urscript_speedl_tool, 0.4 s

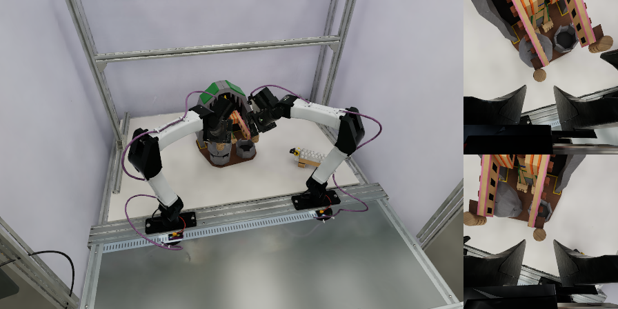R 109 798 986, -35 74 57, 84 -2 54, 60. L -58 795 920, 8 76 65, 99 1 -13, 60. Camera 999, 0 69 73, 100 0 0

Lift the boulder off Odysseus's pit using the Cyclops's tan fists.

speedl(in_tool([0.001, 0.000, 0.001, 0.00, 0.01, 0.00]), a=5) # right
rq_move(72) # right
speedl(in_tool([0.001, -0.001, 0.001, 0.01, 0.00, 0.00]), a=5) # left
rq_move(71) # left
